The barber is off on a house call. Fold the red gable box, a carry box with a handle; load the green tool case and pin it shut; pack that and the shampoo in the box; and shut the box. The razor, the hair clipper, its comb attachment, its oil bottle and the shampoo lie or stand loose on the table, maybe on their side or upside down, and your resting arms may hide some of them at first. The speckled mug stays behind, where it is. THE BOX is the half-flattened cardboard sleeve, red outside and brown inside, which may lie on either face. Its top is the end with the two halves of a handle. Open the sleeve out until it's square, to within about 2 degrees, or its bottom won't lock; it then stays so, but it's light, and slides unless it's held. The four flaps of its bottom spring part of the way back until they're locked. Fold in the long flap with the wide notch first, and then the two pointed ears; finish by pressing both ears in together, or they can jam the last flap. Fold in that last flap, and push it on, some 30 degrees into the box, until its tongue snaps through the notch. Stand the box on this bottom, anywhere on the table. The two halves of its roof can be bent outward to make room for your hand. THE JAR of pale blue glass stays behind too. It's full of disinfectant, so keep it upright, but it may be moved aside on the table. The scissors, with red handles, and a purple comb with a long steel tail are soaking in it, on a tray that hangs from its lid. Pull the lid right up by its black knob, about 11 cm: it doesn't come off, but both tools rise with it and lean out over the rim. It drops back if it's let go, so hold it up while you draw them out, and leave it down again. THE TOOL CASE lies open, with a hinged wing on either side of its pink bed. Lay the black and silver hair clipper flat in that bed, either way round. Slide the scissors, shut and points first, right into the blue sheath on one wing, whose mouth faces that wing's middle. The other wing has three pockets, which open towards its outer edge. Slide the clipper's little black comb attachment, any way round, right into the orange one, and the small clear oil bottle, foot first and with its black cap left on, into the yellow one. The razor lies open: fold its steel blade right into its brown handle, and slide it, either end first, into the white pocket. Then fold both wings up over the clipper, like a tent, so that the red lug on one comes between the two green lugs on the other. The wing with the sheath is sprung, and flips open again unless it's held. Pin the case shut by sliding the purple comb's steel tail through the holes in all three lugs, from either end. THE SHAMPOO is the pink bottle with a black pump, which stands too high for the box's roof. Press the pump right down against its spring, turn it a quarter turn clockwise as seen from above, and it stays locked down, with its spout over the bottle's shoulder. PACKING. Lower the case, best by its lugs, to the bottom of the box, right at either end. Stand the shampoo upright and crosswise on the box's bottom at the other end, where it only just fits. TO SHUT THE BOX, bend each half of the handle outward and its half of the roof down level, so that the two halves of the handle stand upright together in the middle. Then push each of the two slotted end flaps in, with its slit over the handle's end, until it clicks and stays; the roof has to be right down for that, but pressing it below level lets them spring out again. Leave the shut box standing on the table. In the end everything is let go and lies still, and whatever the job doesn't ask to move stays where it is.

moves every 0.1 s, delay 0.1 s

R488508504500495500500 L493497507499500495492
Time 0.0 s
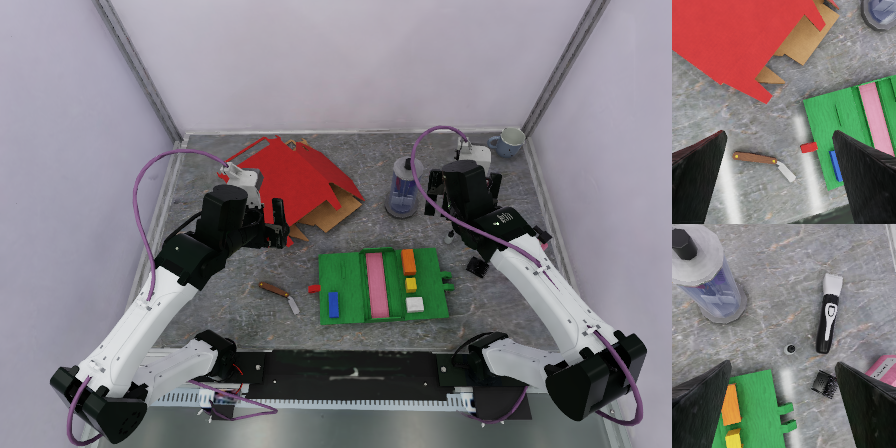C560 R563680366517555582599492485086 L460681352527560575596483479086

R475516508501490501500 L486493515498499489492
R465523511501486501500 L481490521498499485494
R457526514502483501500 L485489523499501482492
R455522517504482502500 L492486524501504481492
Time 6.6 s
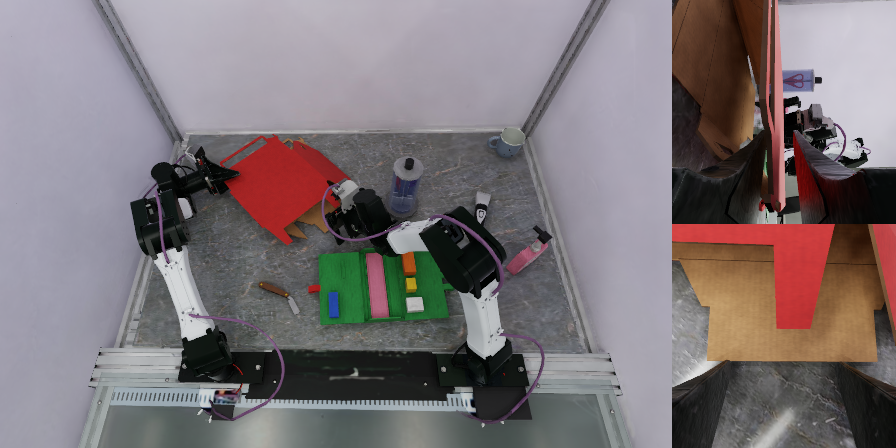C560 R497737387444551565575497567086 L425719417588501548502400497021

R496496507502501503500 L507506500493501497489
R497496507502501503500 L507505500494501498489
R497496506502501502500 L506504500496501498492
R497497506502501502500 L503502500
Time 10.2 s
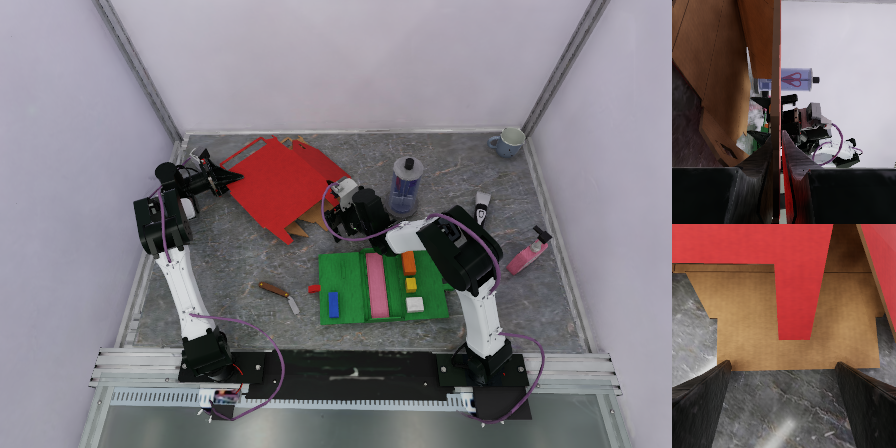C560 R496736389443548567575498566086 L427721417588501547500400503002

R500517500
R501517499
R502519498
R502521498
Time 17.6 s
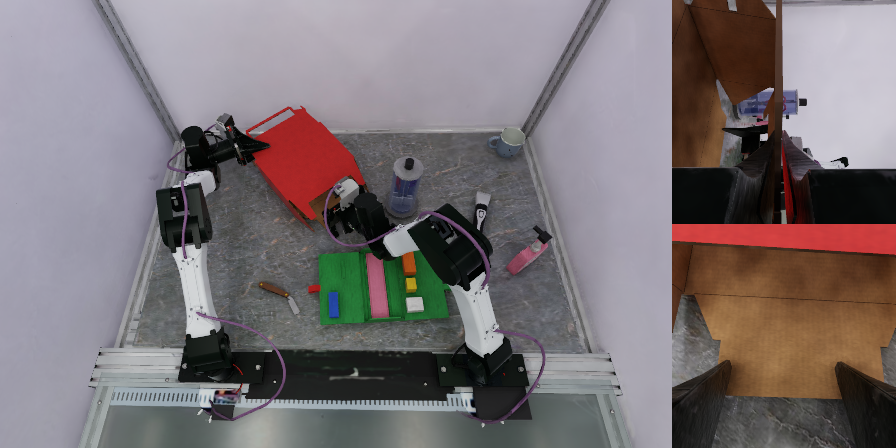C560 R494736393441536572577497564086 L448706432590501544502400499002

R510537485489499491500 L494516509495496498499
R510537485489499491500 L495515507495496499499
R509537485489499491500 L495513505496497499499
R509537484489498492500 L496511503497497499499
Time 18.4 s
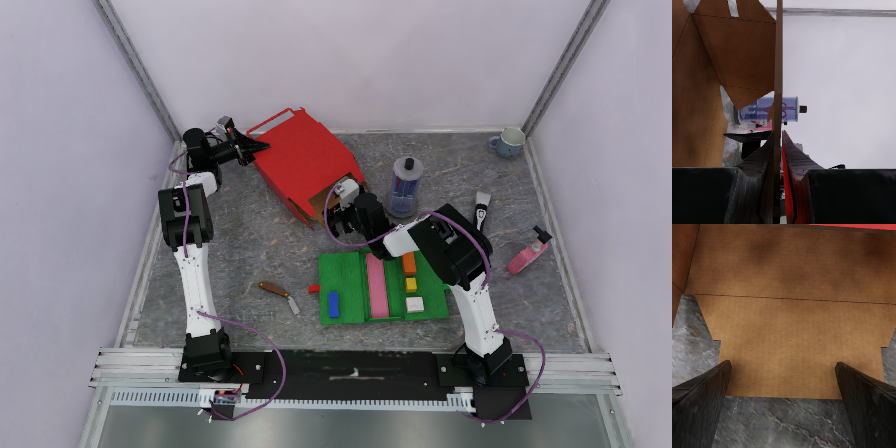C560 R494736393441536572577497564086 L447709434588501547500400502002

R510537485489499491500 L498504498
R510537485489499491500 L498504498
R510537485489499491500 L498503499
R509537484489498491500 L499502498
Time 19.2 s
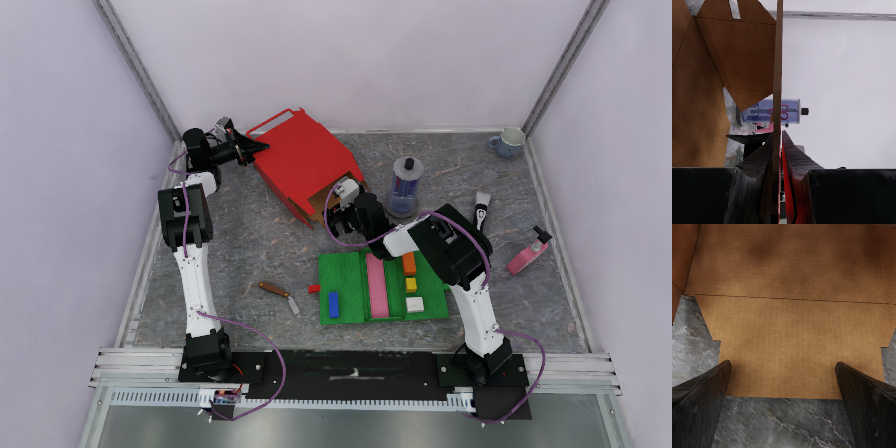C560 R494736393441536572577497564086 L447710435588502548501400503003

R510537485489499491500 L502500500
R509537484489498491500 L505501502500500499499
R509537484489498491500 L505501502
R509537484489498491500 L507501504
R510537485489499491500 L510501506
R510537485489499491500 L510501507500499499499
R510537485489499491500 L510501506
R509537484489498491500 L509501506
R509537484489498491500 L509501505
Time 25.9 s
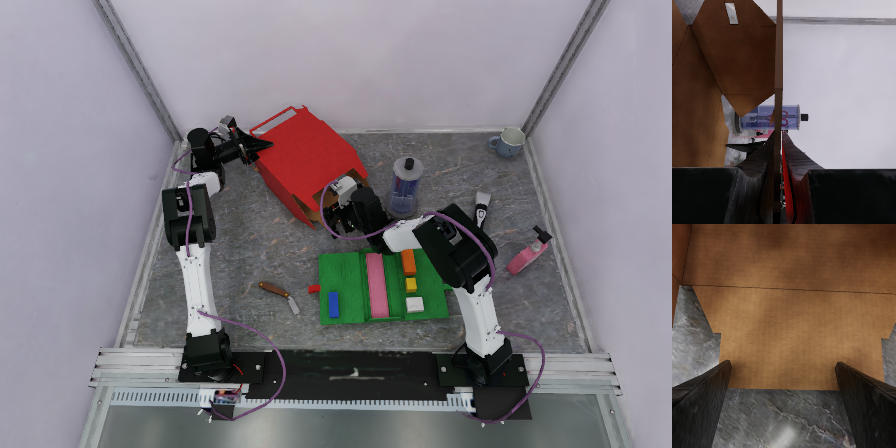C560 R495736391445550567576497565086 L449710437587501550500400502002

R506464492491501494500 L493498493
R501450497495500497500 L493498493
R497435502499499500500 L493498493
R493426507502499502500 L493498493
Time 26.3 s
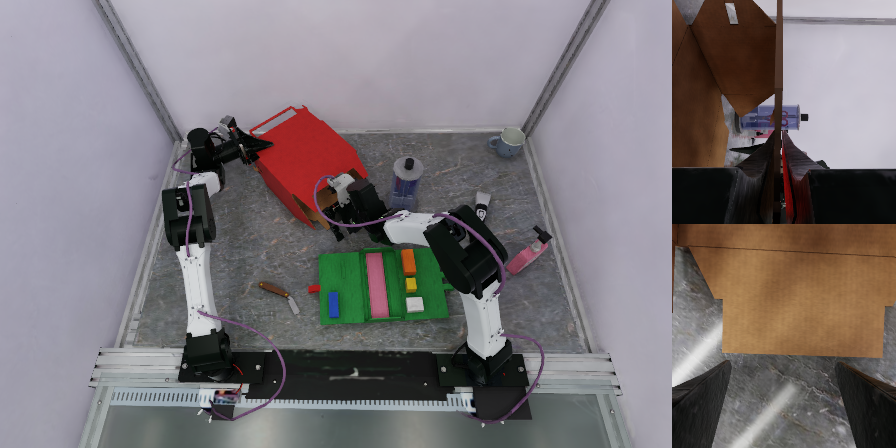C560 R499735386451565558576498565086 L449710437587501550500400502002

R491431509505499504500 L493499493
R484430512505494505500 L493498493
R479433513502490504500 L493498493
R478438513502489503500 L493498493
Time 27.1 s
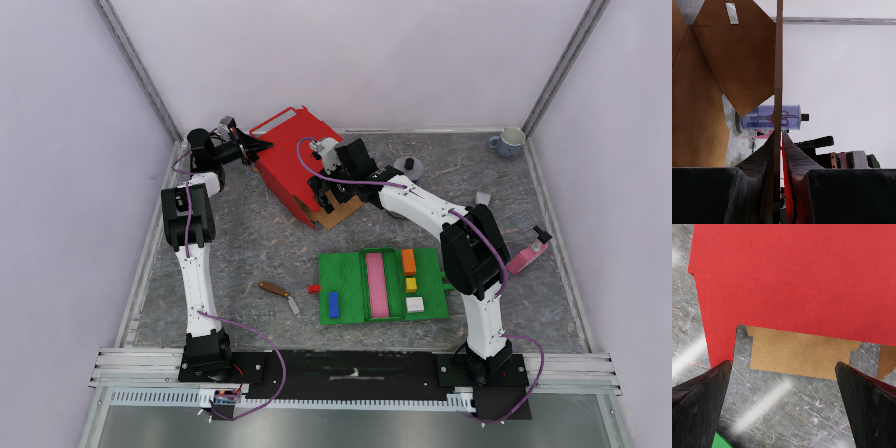C560 R488708393443566549565500576086 L450709435586502551502400501003

R493482498499491501500 L506476487511499508499
R497484497501495502500 L503473483512497509499
R495480502503496504500 L499470480512496510499
R493477506505497506500 L493468479513494509499
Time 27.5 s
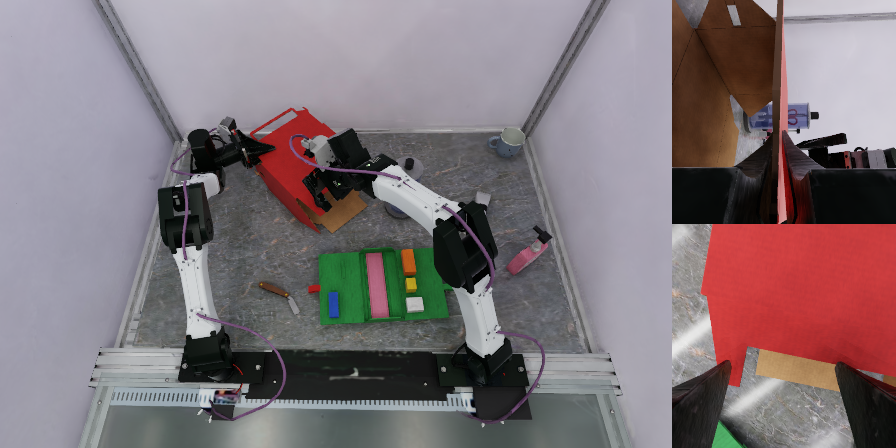C560 R489710391444572542561502579086 L451709431585506553509400496003

R491475507506497507500 L490465478513494509499
R490475508506497507500 L486465478513493508499
R491476507506498506500 L481465480512493507499
R493480506505499505500 L476467482511492505499
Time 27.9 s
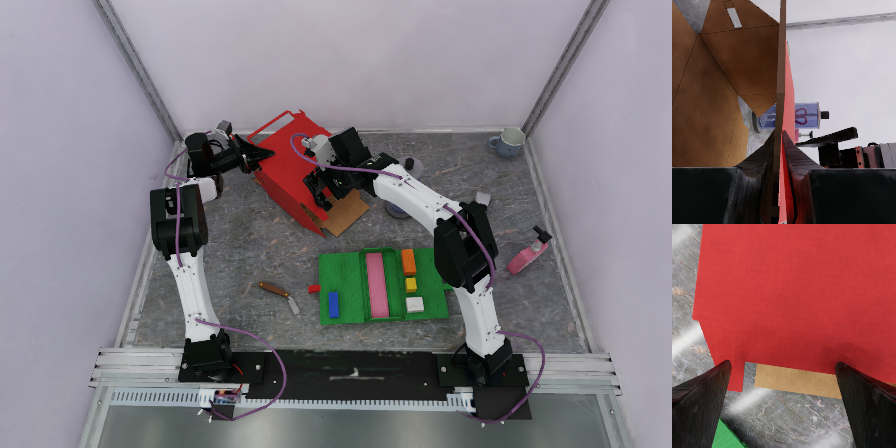C560 R487707391441569541559502581086 L451707425581509558516402493003

R497487504504500503500 L473469486511491503499
R500493501 L468470488510489503499
R501494501 L466470489510488502499
R502496499 L471470494510489502499
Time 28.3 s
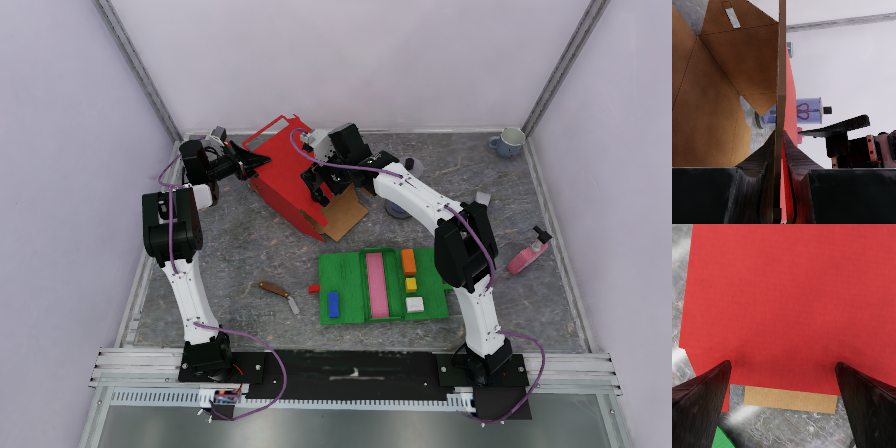C560 R486704393439566543558501581086 L448706419579510561518402494003

R503497498 L476470499510491502499
R503497498 L480470504510492502499
R503498498 L482470505510493502499
R503501499 L478475508508493500499
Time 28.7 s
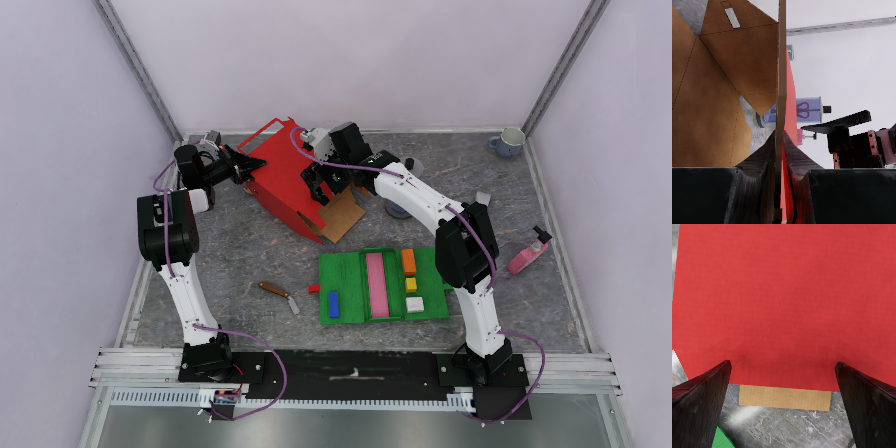C560 R486702393438565544558501581086 L446706418578510562518402494002

R503505499 L475479511506493497499
R502508499 L473485513503493494499
R502508499 L475490514502495492499
R502508499 L478496515501497491499
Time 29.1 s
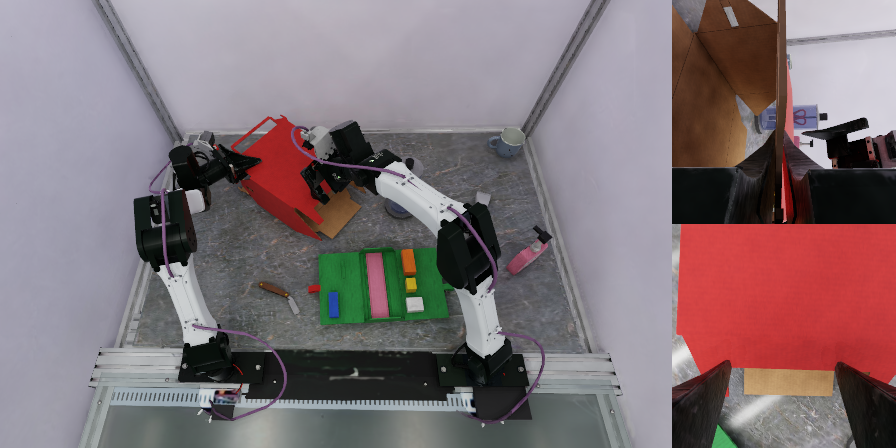C560 R486702393438565544559501581086 L441707419574509566515401497002

R502507499 L480495515501498492499
R501506499 L482494512501498493499
R500504499 L483495510500497494499
R500504499 L484497510500497495499
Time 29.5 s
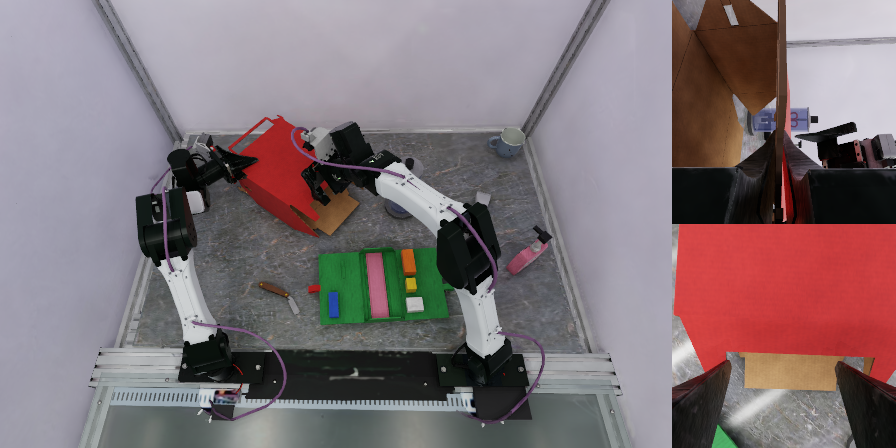C560 R486703393439565544559501581086 L439708421575505565507400499002

R500503499 L485496509501497496499
R500503499 L485498509500497496499
R500503499 L484499509500497496499
R500503499 L484501509499497496499
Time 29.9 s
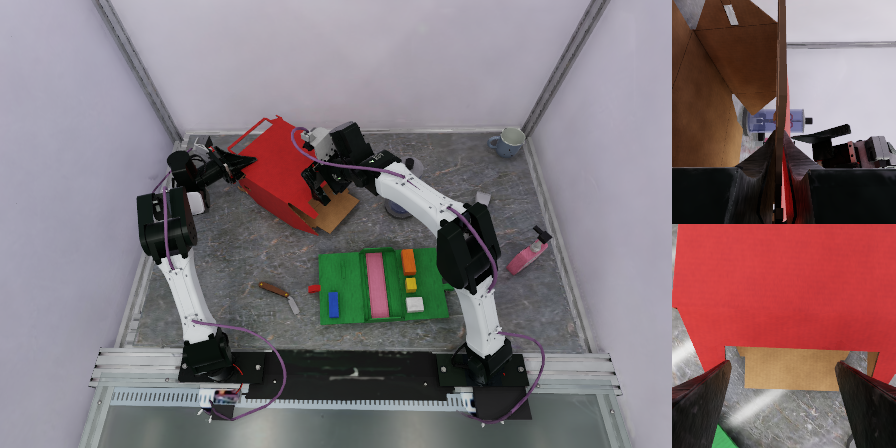C560 R487703393439566544559501581086 L438709422575504566504400501002

R500503500 L484502509499497496499
R500503500 L485502508499497497499
R500502500 L486501507500497498499
R500502500 L487500507500497499499
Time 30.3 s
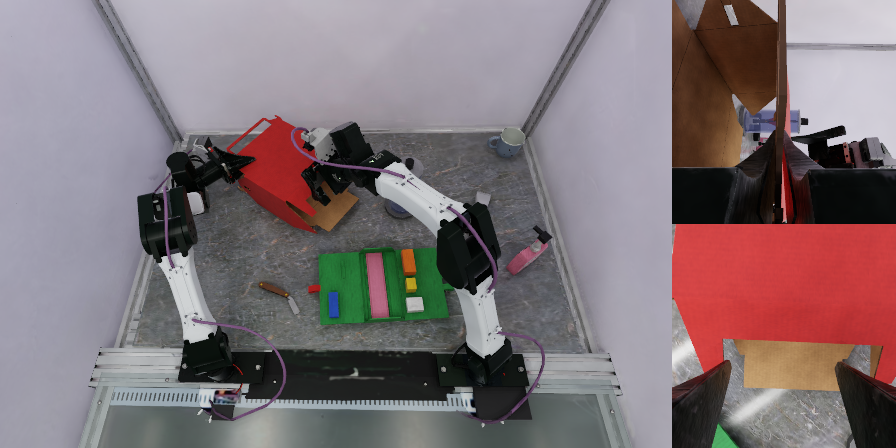C560 R487703393439566544559501581086 L437709423576502565501400502002

R500502500 L488500506501497499499
R499502500 L488500506501497499499
R499502500 L488500506501497499499
R499502500 L490499505501497500499
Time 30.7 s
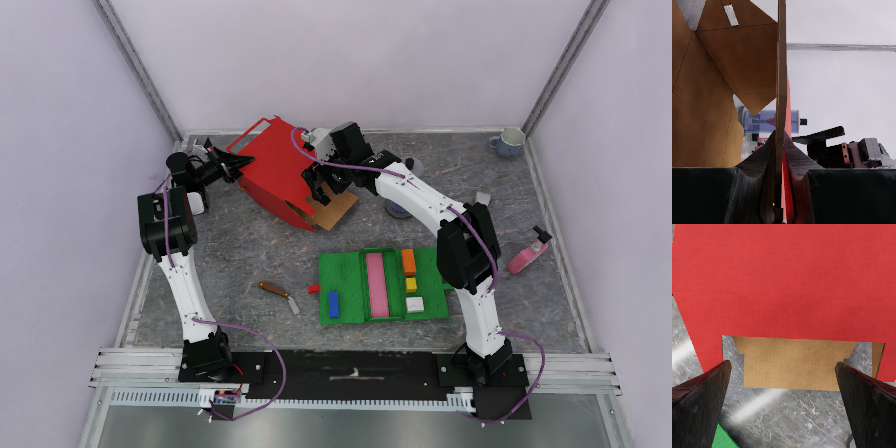C560 R487703392439566544559501581086 L436710424575502566500400502002

R499502500 L493499504
R499502500 L495498502
R499502500 L497498502
L498498502
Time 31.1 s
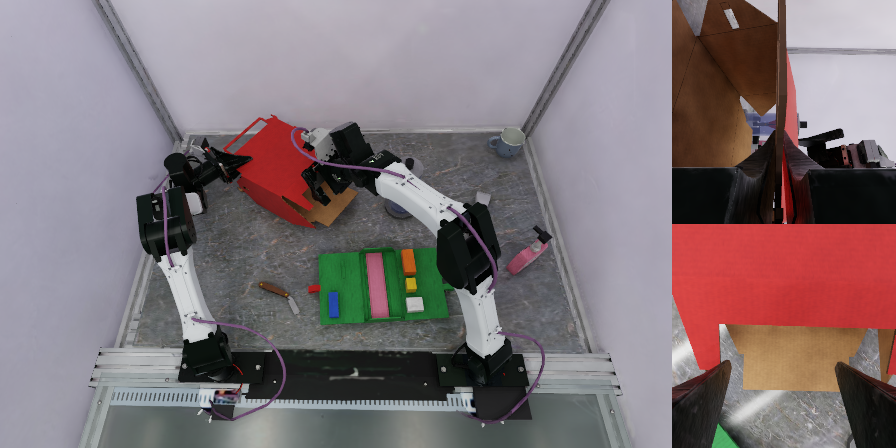C560 R487703392439566544559501581086 L434710424574502567500400502002

L499497501
L500498501
L501498501
L500498501
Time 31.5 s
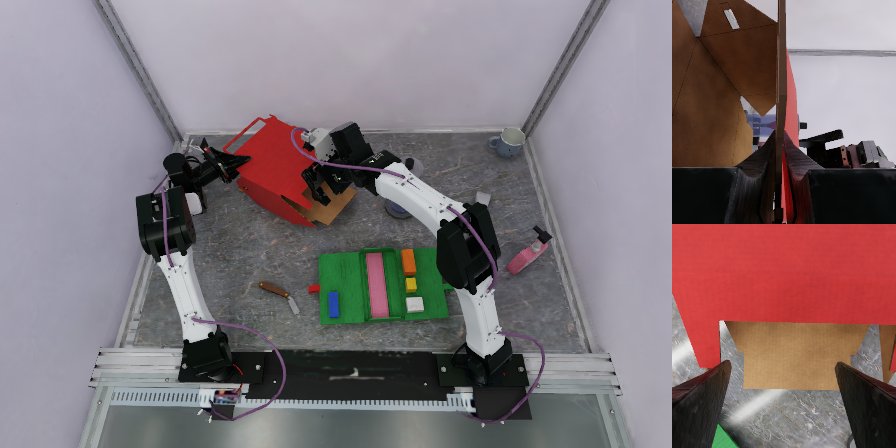C560 R487703393439566544559501581086 L434710425574502567500400502002

L501498501
L501498500
L501498499
L501498499
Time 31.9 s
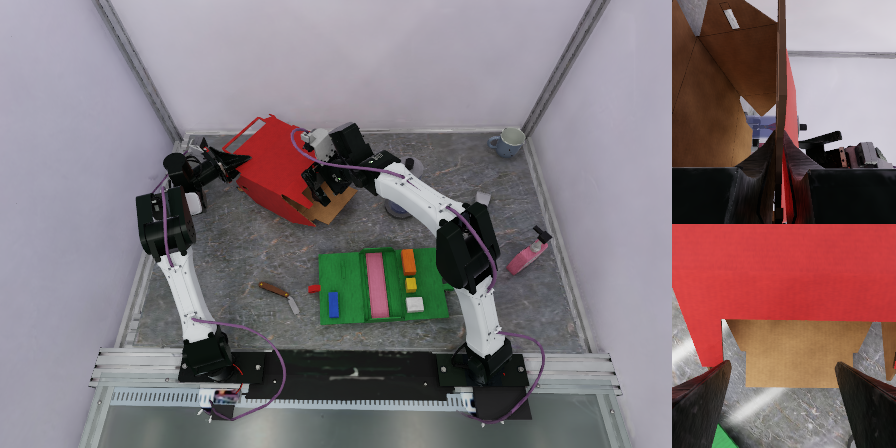C560 R487704393439566544559501581086 L433710425574502568500400502002

L501498499
L501498499
L501498499
L501498499
hold
L501498499
L506497495505501506499
L511495492510500512499
L515492488513500516499
L518488485513500517499
L521485484512501516499
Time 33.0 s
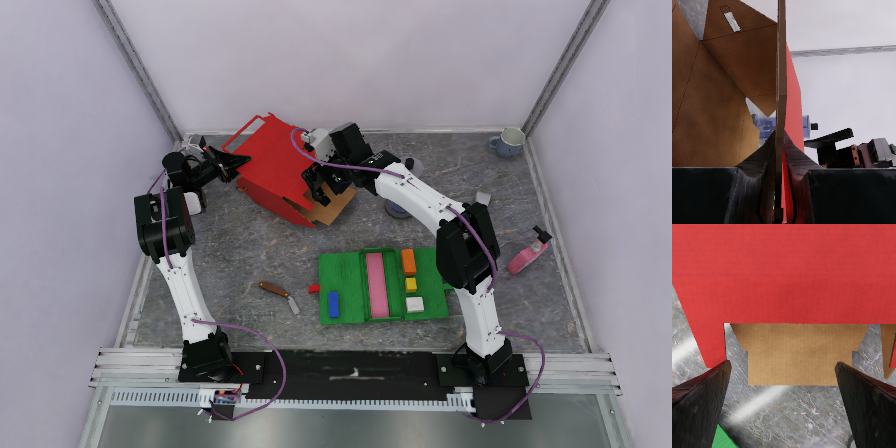C560 R487704393439566544559501581086 L434709423573504569511401493002

L522482485511501515499
L522480485510501513499
L523479484510502512499
L523480483509502512499
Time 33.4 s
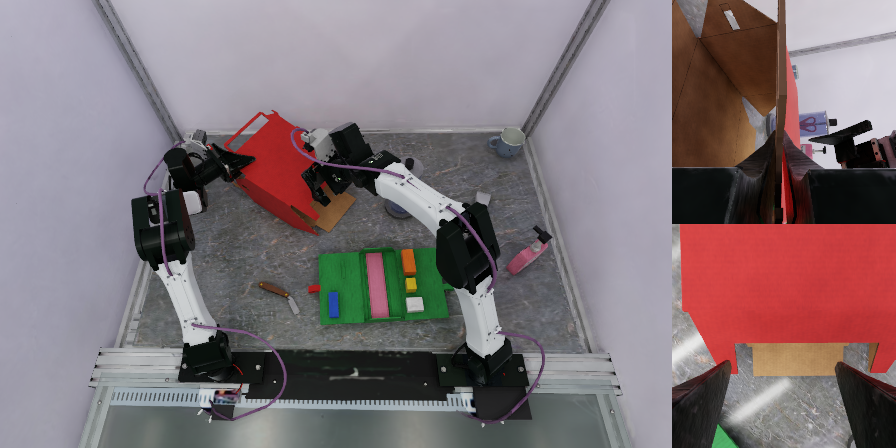C560 R487704393439566544559501581086 L439705420571507570524404485002

L524481483509502511499
L523482483508502511499
L523481483508502510499
L518486486506503507499
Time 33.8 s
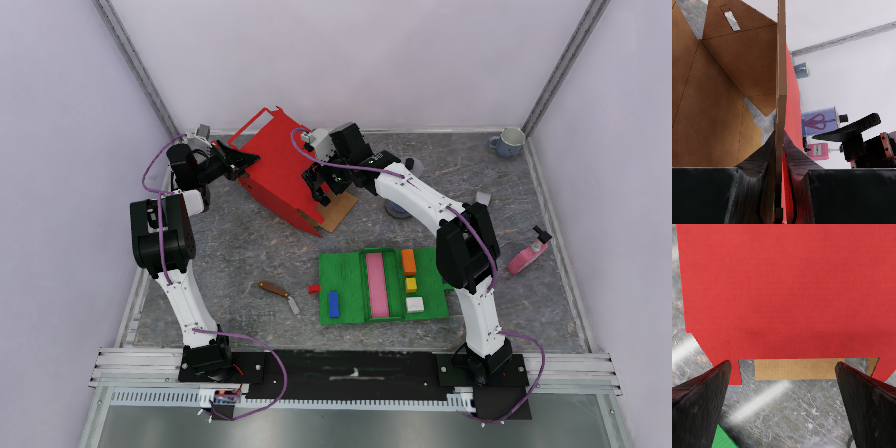C560 R487704393439566544559501581086 L443700418570510571534408479002

L513490488505503505499
L509495491503503502499
L508497492502502501499
L502498495500503498499
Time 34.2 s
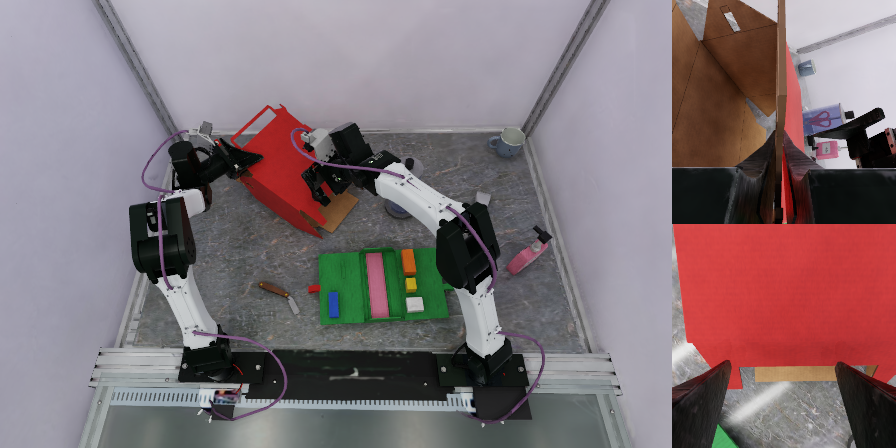C560 R487704393439566544559501581086 L445699417570510571537410476002

L497502498497503494499
L491504502495503491499
L488507505494504489499
L484509508493504488499
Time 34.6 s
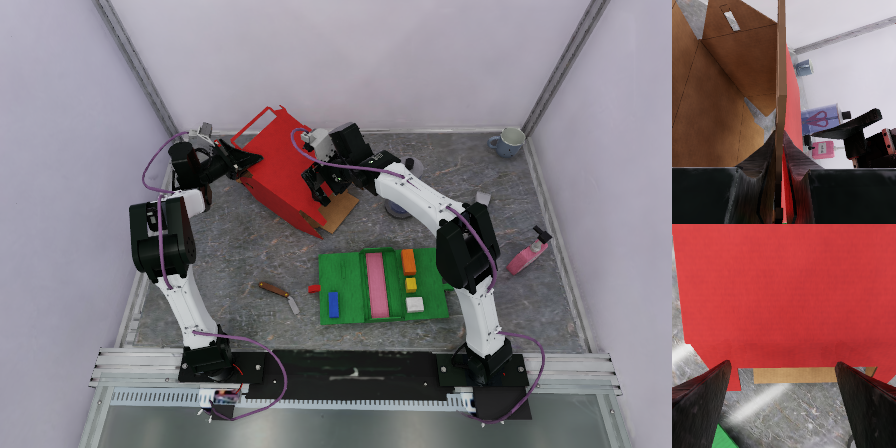C560 R487704393439566544559501581086 L443700417570510570533408480002

L483507509494504488499
L484504509495504488499
L484502509496504487499
L484501509496504488499
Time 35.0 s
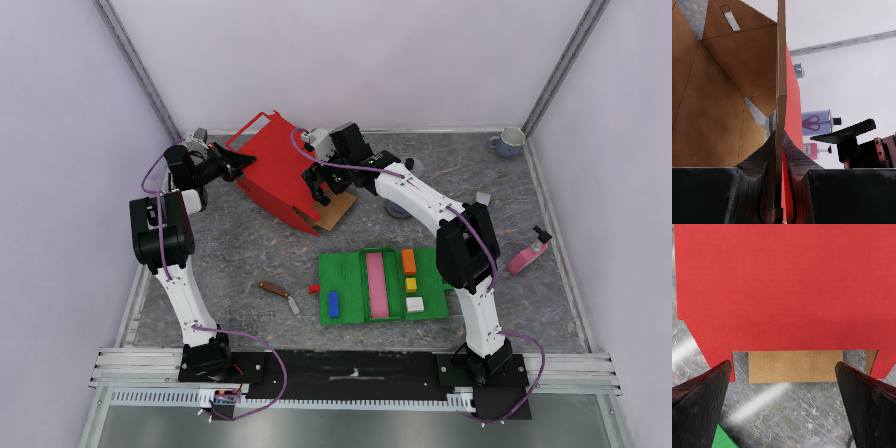C560 R487704393439566544559501581086 L438705421571509570523403489002

L485500507497504489499
L488498505498504491499
L494495502500504493499
L498494500501504496499
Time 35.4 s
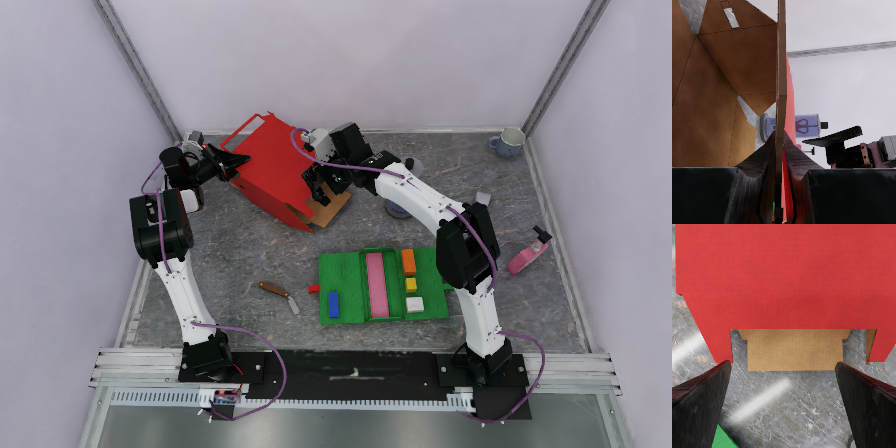C560 R487704393439566544559501581086 L433707423572506569514401494002

L500494499502504497499
L500495499503503498499
L499498500501503496499
L498502501499503495499
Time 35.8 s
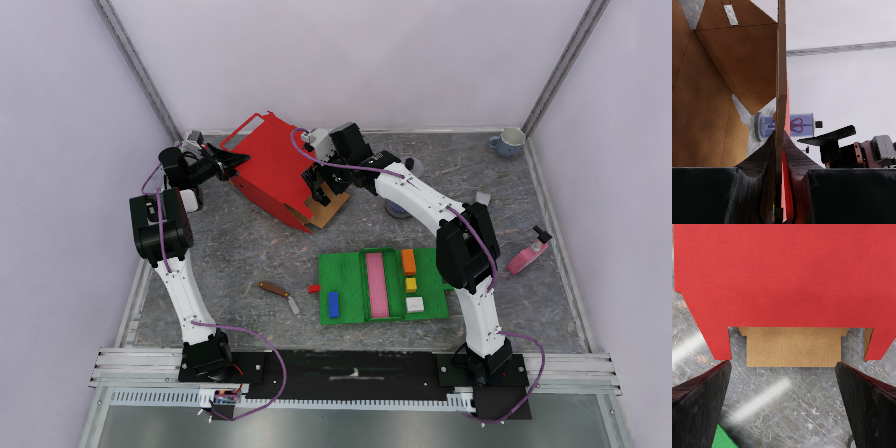C560 R487704393439566544559501581086 L434706423573505568512401494002

L498506501497502493499
L497507501495502492499
L498507500495502491499
L498507500495502491499
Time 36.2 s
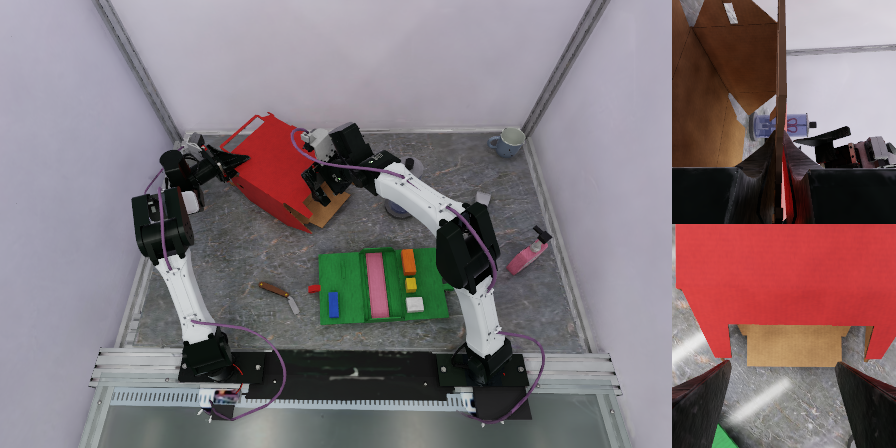C560 R487704393439566544559501581086 L433709424573503568506400498002

L499504499497502493499
L499503499498501496499
hold
hold
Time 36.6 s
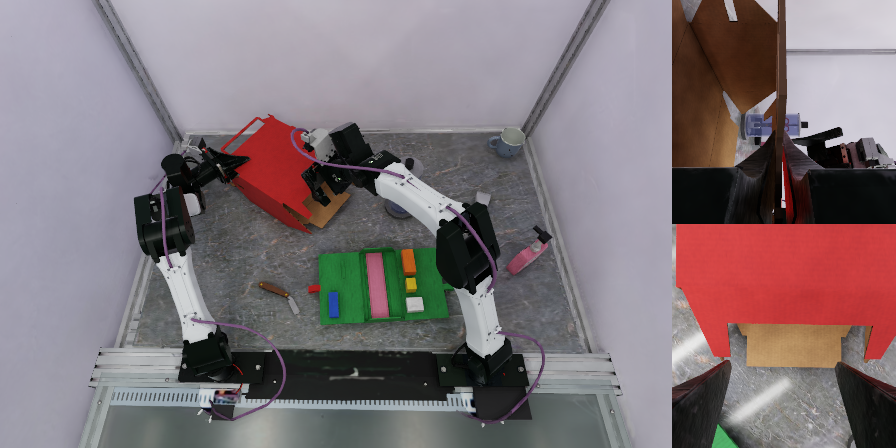C560 R487704393439566544559501581086 L433709424574501567501400501002

hold
hold
hold
hold
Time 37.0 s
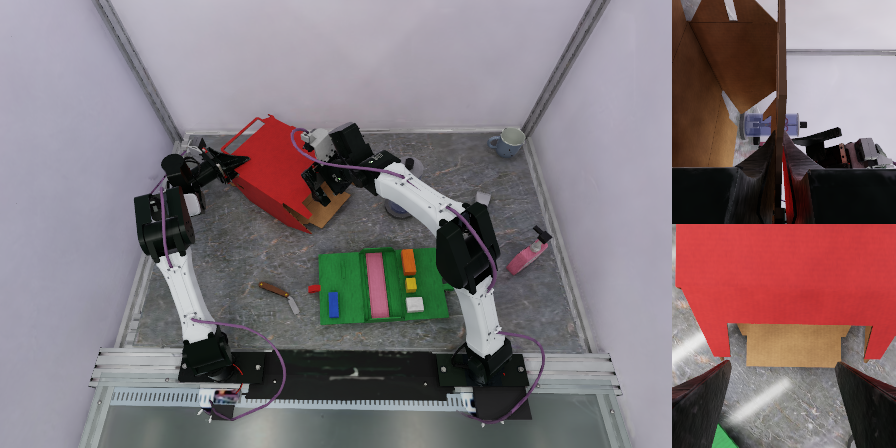C560 R487704393439566544559501581086 L433709424574501567500400501002

hold
hold
hold
hold
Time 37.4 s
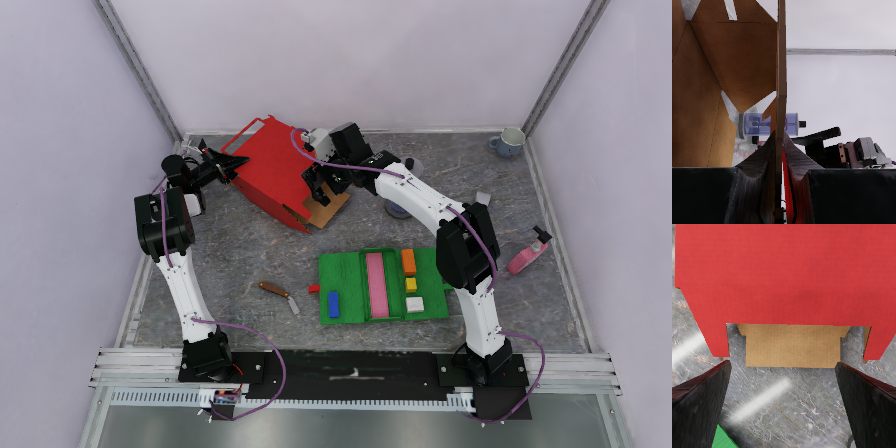C560 R487704393439566544559501581086 L433710424574501567500400501002

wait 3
R493500508502500501500
R486501515504500503500
R480503521506501504500
R478507524506501504500
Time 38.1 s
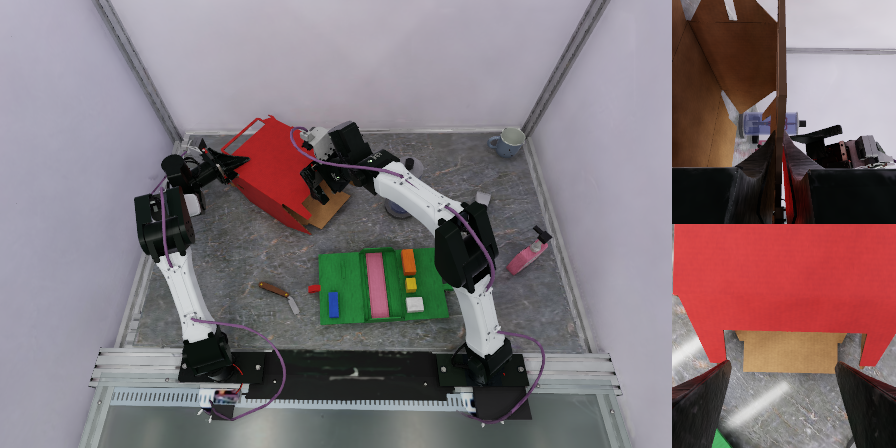C560 R484703396438564546559500581086 L433710424574501567500400501002

R484514518505501503500
R487517512504501502500
R490521506503500502500
R491526502503500503500
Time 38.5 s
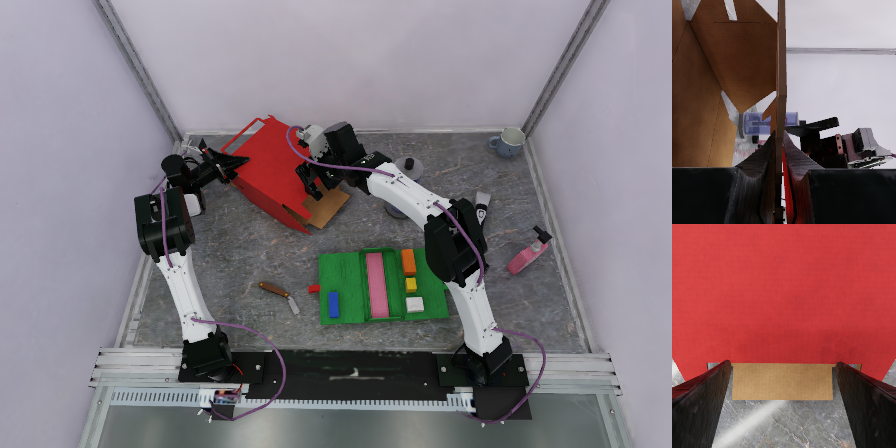C560 R481706401436559549560498580086 L433710423574501567500400501002

R490535500503500504500
R488538500503500505500
R483531505506500508500
R479529508507499509500
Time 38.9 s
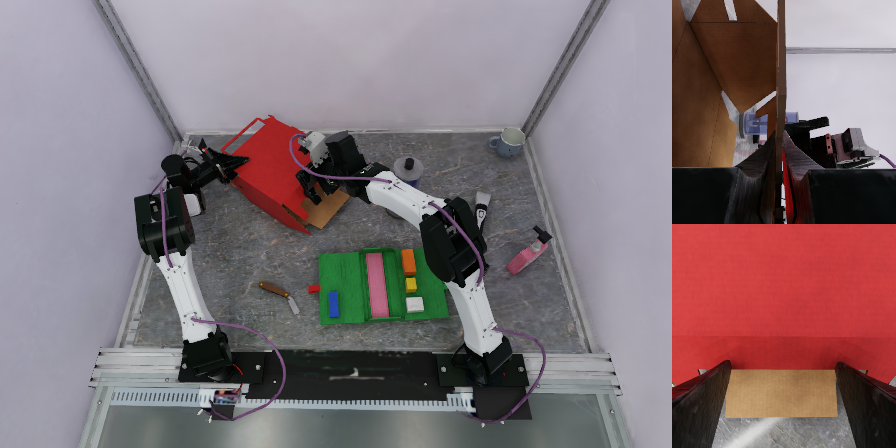C560 R479713402434554552561498579086 L433710424574501567500400501002

R476530509508499510500
R475530510508499511500
R481523506506499508500 L504501500
R486512502504499506500 L504501499
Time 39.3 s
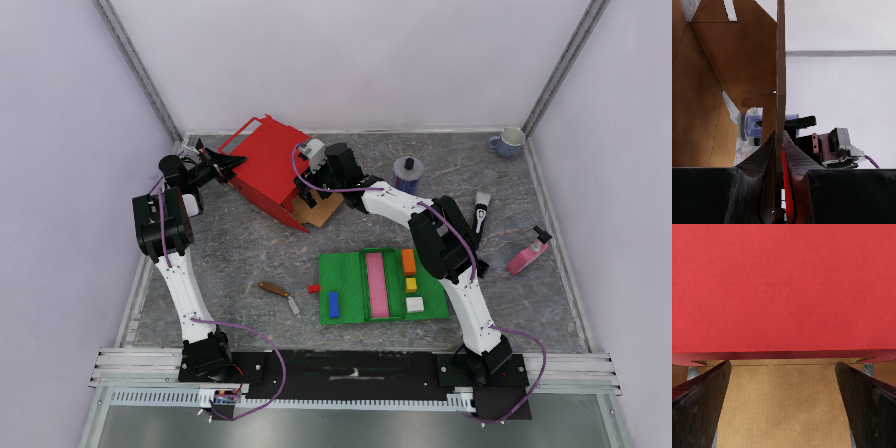C560 R474722406430545555561498579086 L431709424573501568501400500002

R490499499503499505500 L504501499
R492494499503499504500 L503501499
R504488496501501502500 L503501499
R516483493500502500500 L503501499
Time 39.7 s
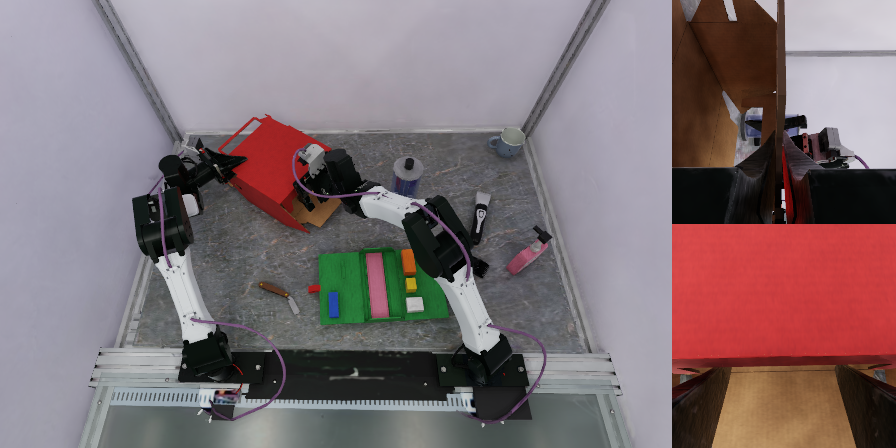C560 R474723406430544556561498579086 L431709424573501568501400500002

R527477490498504497500 L503501499
R536468490497506495500 L503501499
R539462497498507495500 L503501499
R544467504497509495500 L503501500
